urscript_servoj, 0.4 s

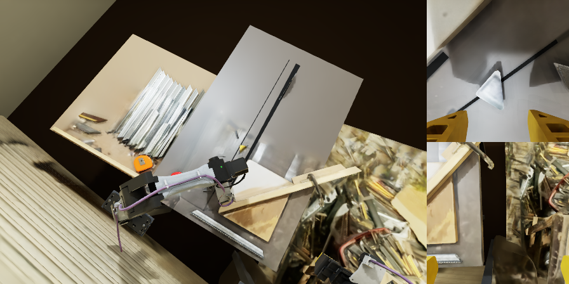R joints -12 77 97 -84 -5 -12, 273 -350 302, 44 0 -90, 3 -100 1, 93. L joints -37 119 88 -57 0 91, 320 75 37, 3 -2 -100, -80 60 -4, 43. Camera 225 40 1017, 21 14 -97, 55 -83 0
servoj([-0.2054, 1.3487, 1.6913, -1.4672, -0.0935, -0.2140]) # right
rq_move(0) # right
servoj([-0.6382, 2.0712, 1.5281, -0.9896, -0.0082, 1.5820]) # left
rq_move(137) # left

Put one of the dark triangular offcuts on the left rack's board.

servoj([-0.6404, 2.0768, 1.5381, -0.9846, -0.0031, 1.5615]) # left
rq_move(134) # left
